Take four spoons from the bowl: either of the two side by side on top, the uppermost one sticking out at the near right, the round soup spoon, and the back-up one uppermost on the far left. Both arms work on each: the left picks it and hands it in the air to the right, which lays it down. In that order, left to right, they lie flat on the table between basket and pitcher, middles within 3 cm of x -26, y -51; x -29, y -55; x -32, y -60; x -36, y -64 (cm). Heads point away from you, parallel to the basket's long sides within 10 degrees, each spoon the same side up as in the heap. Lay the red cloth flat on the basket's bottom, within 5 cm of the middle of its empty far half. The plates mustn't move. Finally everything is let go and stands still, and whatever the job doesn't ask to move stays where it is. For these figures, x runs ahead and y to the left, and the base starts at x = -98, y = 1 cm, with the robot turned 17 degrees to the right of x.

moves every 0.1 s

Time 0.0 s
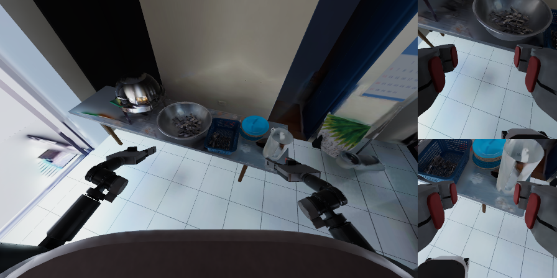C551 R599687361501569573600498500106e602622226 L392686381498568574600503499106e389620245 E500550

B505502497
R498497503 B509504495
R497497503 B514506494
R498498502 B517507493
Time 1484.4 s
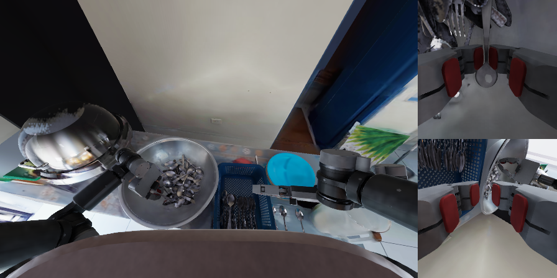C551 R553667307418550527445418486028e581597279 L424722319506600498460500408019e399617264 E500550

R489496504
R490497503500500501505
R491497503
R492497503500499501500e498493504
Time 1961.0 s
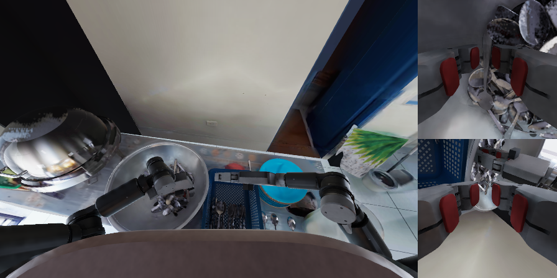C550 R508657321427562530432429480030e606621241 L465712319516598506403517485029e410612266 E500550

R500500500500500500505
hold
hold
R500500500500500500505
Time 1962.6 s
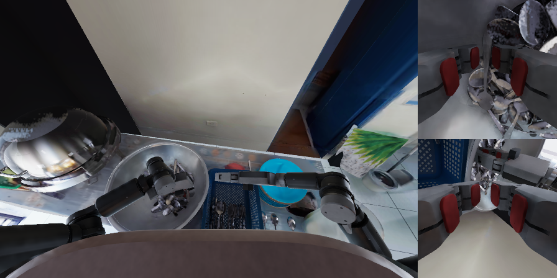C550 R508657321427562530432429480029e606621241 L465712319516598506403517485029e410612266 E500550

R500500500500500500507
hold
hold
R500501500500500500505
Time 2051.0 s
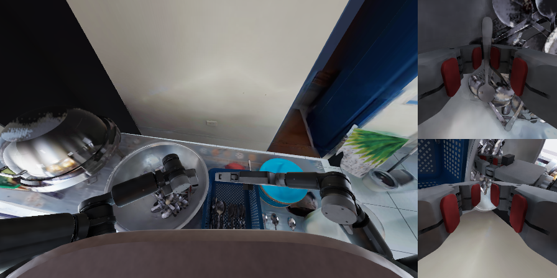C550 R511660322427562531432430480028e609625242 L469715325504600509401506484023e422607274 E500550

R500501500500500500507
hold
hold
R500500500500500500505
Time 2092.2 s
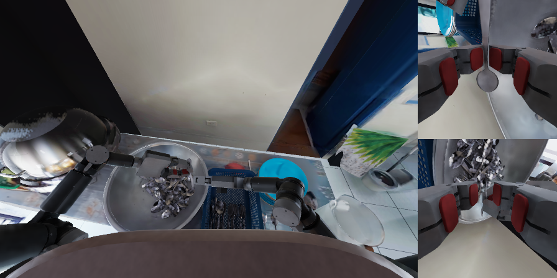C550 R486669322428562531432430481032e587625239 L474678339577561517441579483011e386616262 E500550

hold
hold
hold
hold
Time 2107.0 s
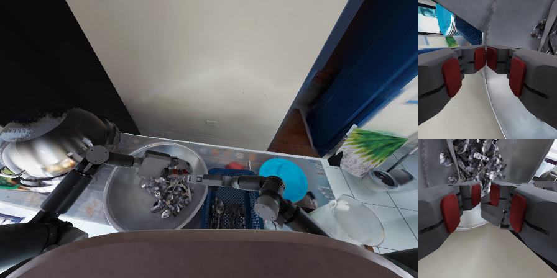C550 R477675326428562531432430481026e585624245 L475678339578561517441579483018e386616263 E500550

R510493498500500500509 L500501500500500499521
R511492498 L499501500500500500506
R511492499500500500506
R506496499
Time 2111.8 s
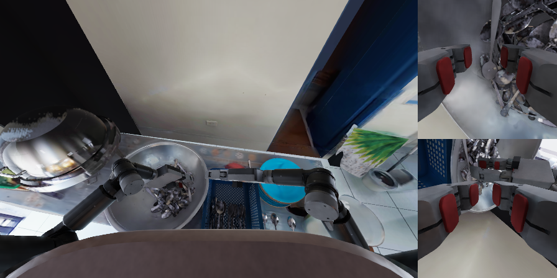C550 R500657323428562530432430480031e597625245 L466704332541589521413545480059e396621257 E500550

R500501500 L501501500
hold
L500501500499500500505
hold
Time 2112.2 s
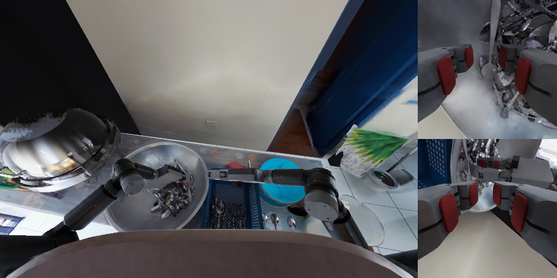C550 R500657323428562530432430480029e597625245 L466704331540589520413544480055e396621257 E500550

hold
hold
hold
L500500500500500500505
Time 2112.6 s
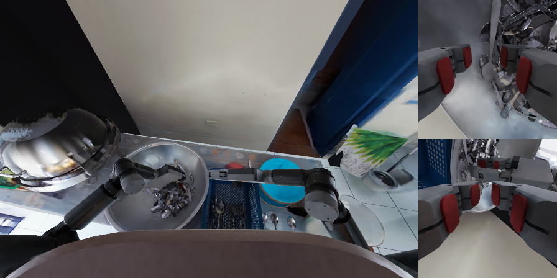C550 R500657323428562530432430480028e597625245 L466704331540589520413544480058e396621257 E500550

hold
hold
L500501500500500500505
hold
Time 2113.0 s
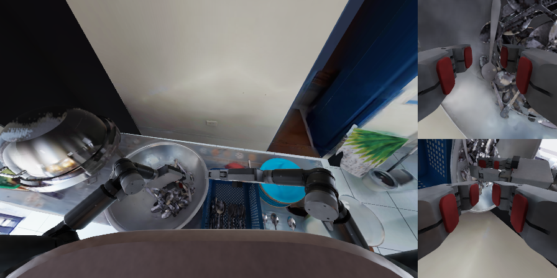C550 R500657323428562530432430480031e597625245 L466704331540589520413544480055e396621257 E500550

hold
L500500500500500500506
hold
R500500500500500500505
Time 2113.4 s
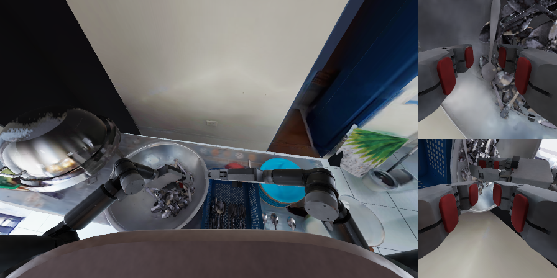C550 R500657323428562530432430480032e597625245 L466704331540589520413544480056e396621257 E500550

L500501500500500500507
hold
R499501500500500500506
L500501500500500500508
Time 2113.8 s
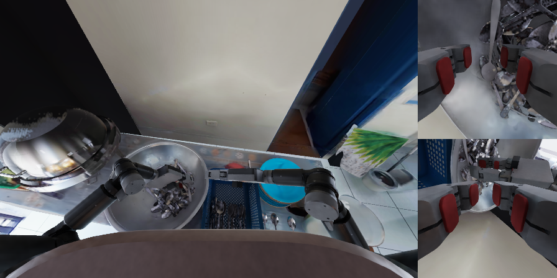C550 R500657323428562530432430480028e597625245 L466704331540589520413544480057e396621257 E500550

hold
R500500500500500500505
L500500500500500500505
hold
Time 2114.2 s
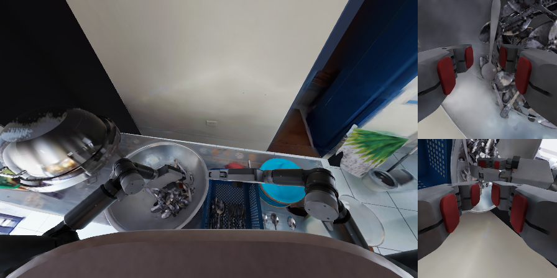C550 R500658323428562530432430480027e597625245 L466704331540589520413544480054e396621257 E500550

hold
R500501500500500500505 L500501500500500500505
hold
hold
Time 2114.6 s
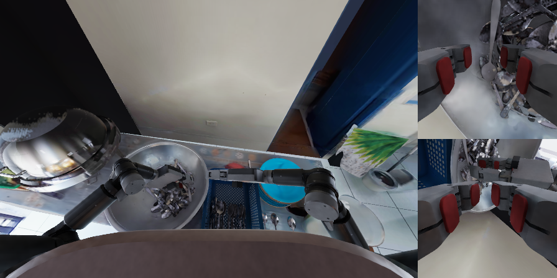C550 R500657323428562530432430480027e597625245 L466704331540589520413544480058e396621257 E500550

R500500500500500500506
hold
L500500500500500500505
R500501500500500500506
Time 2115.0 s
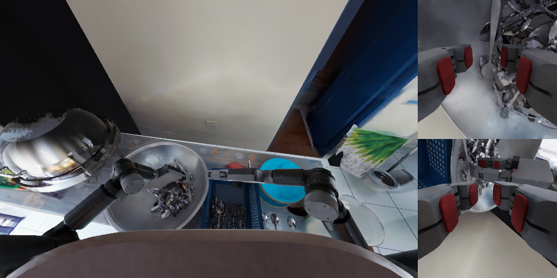C550 R500658323428562530432430480033e597625245 L466704331540589520413544480057e396621257 E500550

hold
L500501500500500500506
R500501500500500500505 L501502500499500505496
L501502500498500509495
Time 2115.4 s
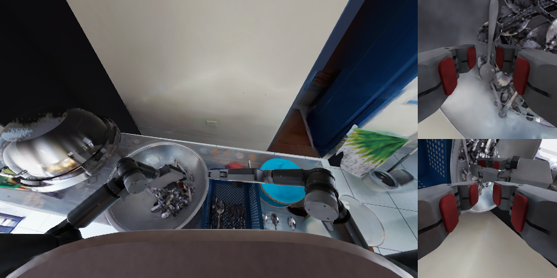C550 R500657323428562530432430480028e597625245 L466705331536591519411540479047e399620259 E500550

L503500502499500506508
R500500500500500500505 L502501502499500506500
L502502501498500508500
L503500501498501506507
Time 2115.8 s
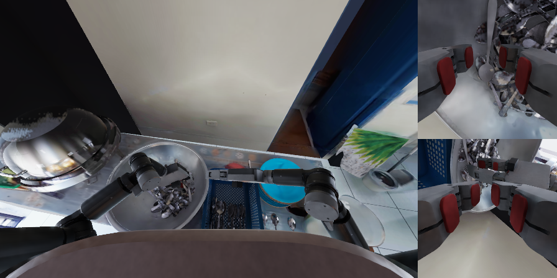C550 R500657323428562530432430480028e597625245 L466705331526595517407530478052e406617265 E500550

L503500501498501506500
L502502502498500508500
L503500502499500507507
L502500501498500507500
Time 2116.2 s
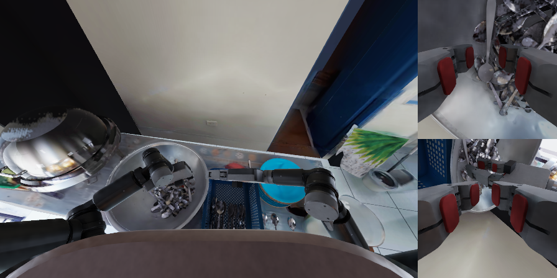C550 R500657323428562530432430480030e597625245 L467706332516598514405519477048e413612271 E500550

L502502501498500508500
L503500502499500506506
L503500502498500506500
R500501500500500500505 L502501502498500508500
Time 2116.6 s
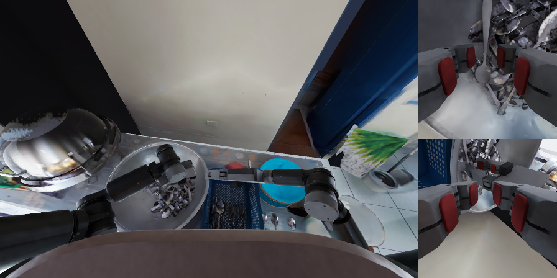C550 R500657323428562531432430480032e597625245 L467707332505599510403507476049e421606276 E500550

L503500502499501507506
L503500501
Le499496505
L501500501500500500505e497499504
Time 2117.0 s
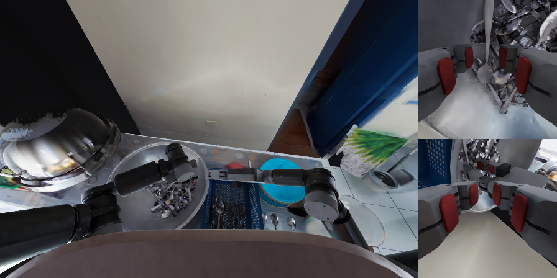C550 R500657323428562531432430480029e597625245 L468707332501600509403503477052e426601279 E500550

L498500502
hold
R500500500500500500505 L500500500500500500506
hold
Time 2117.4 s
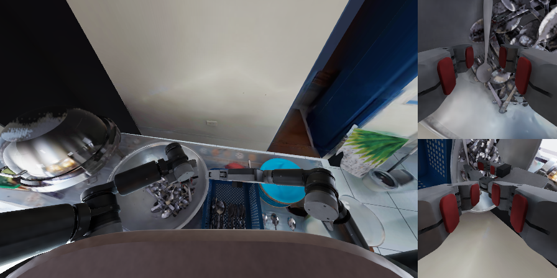C550 R500658323428562531432430480027e597625245 L467707332500600510403502477049e426601279 E500550

hold
R500501500500500500505 L500501500500500500505
hold
hold
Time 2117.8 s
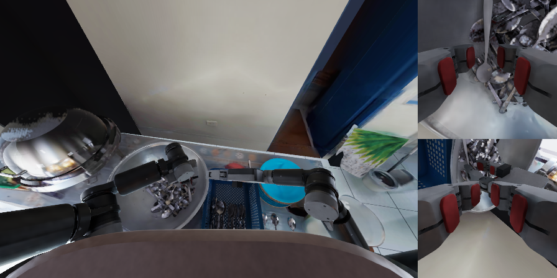C550 R500657323428562531432430480029e597625245 L467707332500600510403503477048e426601279 E500550

R500501500500500500506
L500500500500500500505
hold
R500500500500500500505
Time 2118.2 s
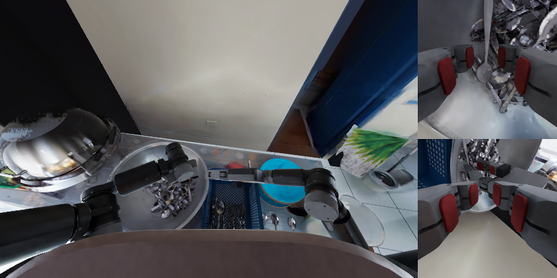C550 R500657323428562531432430480032e597625245 L468707332500600510403503477051e426601279 E500550

L500501500500500500505
hold
hold
R500501500500500500505 L500500500500500500507
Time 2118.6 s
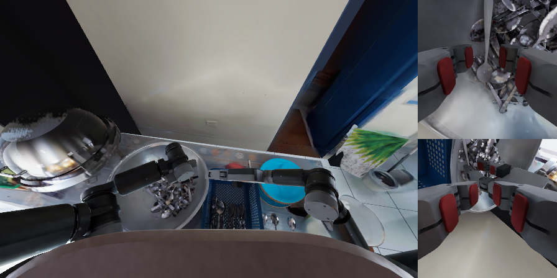C550 R500657323428562531432430480030e597625245 L468707332500600510403503477051e426601279 E500550

hold
hold
R500500500500500500505 L500501500500500500505
hold
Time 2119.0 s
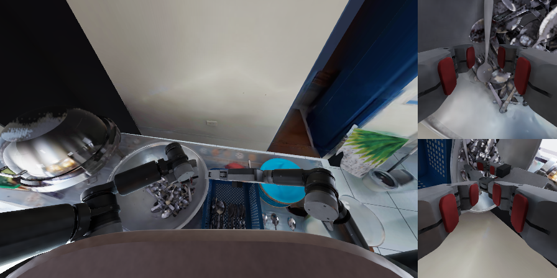C550 R500657323428562531432430480028e597625245 L468707332500600510403503477047e426601279 E500550

hold
R500501500500500500506 L500500500500500500507
hold
hold
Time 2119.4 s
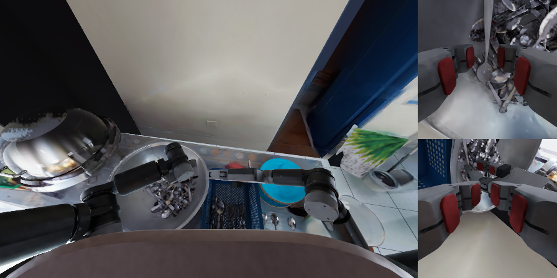C550 R500657323428562531432430480028e597625245 L468707333500600510403503477050e426601279 E500550

R500501500500500500505 L501501500500500500506
hold
hold
L500500500500500500507
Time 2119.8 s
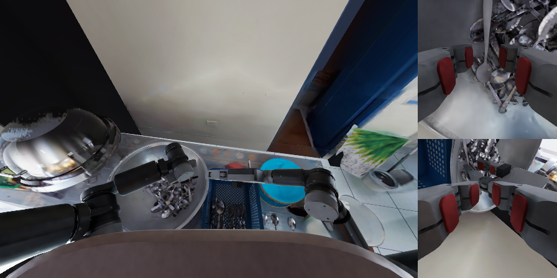C550 R500657323428562531432430480031e597625245 L467707332500600510403502477051e426601279 E500550

R500500500500500500505
hold
L500501500500500500505
R501500500500500500506
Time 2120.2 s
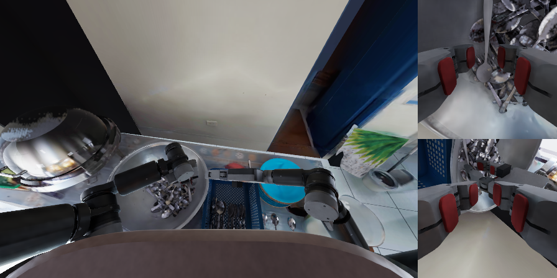C550 R500657323428562531432430480033e597625245 L467707332500600510403503477047e426601279 E500550

hold
L500501500500500500506
R500501500500500500505
hold
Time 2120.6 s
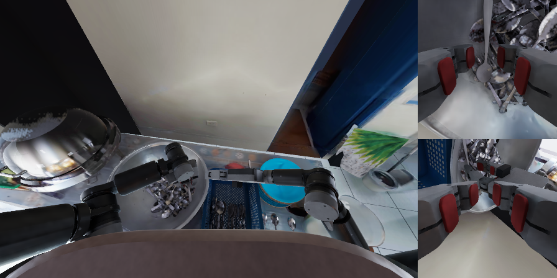C550 R500658323428562530432430480032e597625245 L467707332500600510403503477047e426601279 E500550

L500500500500500500506
R500500500500500500505
hold
L501501500500500500505
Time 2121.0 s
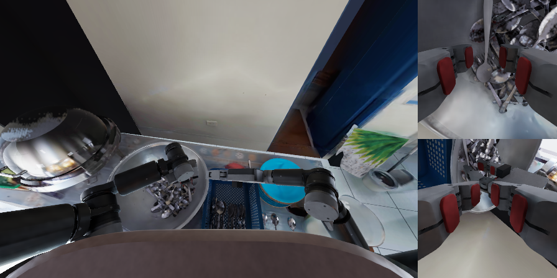C550 R500658323428562530432430480028e597625245 L467707332500600510403503477050e426601279 E500550

hold
hold
L500500500500500500506
hold
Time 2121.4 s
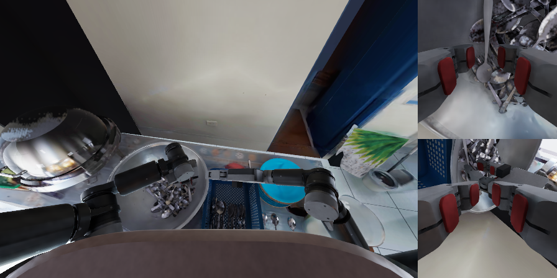C550 R500658323428562530432430480031e597625245 L467707332500600510403503477048e426601279 E500550

hold
L500501500500500500506
hold
R500501500500500500506
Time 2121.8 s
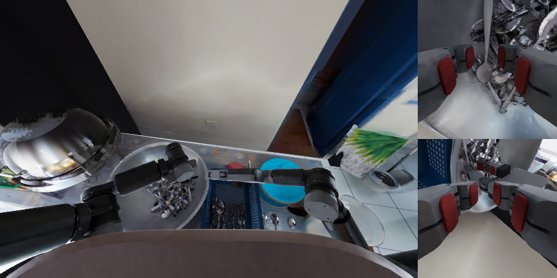C550 R500658323428562530432430480031e597625245 L467707332500600510403503477051e426601279 E500550

L500501500500500500506
hold
R500501500500500500506
L500500500500500500506
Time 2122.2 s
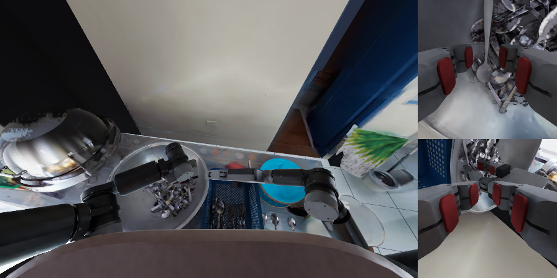C550 R500657323428562530432430480029e597625245 L467707332500600510403503477051e426601279 E500550

hold
hold
L500501500500500500507
hold
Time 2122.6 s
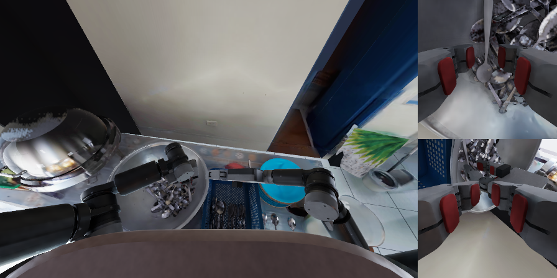C550 R500657323427562530432430480027e597625245 L467707332500600510403503477048e426601279 E500550

hold
R500500500500500500505 L500500500500500500507
hold
hold
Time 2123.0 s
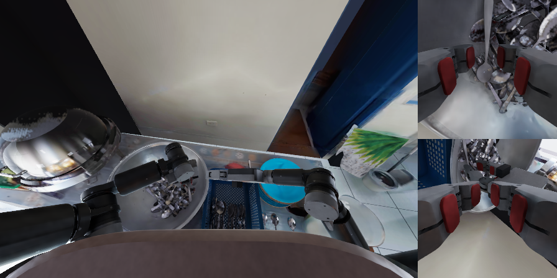C550 R500657323427562530432430480025e597625245 L468707332500600510403503477047e426601279 E500550

R500501500500500500506 L500501500500500500507
hold
hold
L500500500500500500507
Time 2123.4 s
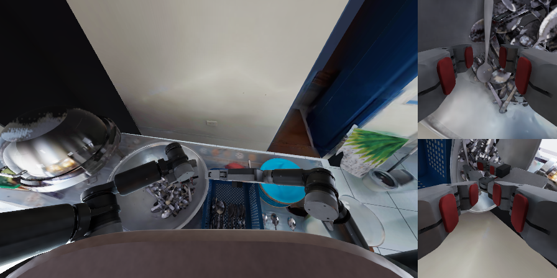C550 R500657323427562530432430480032e597625245 L468707332500600510403503477051e426601279 E500550

hold
hold
L500501500500500500507
R500500500500500500505
